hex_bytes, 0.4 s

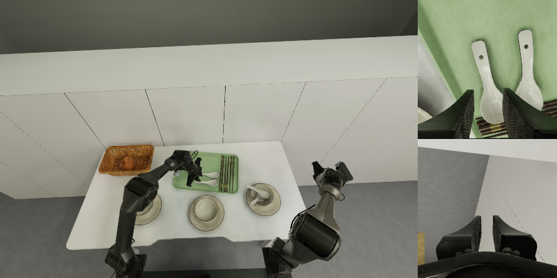R 481 776 397, 30 87 40, -27 -32 91, 14. L -81 919 500, 30 95 1, 33 -11 94, 26. Camera 987, -2 76 65, 100 3 0

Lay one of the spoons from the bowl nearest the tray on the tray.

800800800800800800DDF6D68477C17C4804B86BA1
